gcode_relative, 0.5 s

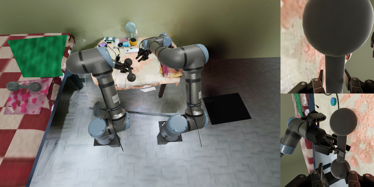R 631 -26 616, -41 79 -45, 6 -46 -88, 44. L 592 43 519, -8 -90 -43, 7 -44 90, 45. Camera -199 -15 1469, 48 -2 -88, -5 -100 -1

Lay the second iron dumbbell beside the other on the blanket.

T1 G91 G1 X0.0 Y0.0 Z0.0 A0.0 B0.0 C0.0 S44.4
T2 G91 G1 X-0.7 Y0.4 Z0.4 A0.0 B0.0 C0.0 S4.0
